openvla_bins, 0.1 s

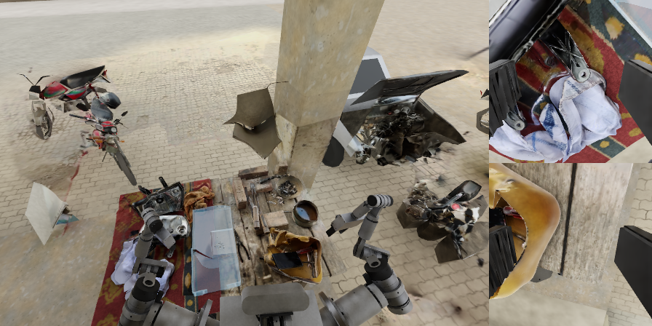R 476 361 1076, -25 68 69, 92 -6 39, 72. L -398 416 1060, 1 70 71, 78 44 -44, 72. Camera 1206, -1 -70 -72

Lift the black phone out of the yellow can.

124 122 121 129 115 128 255 128 128 128 128 128 128 255
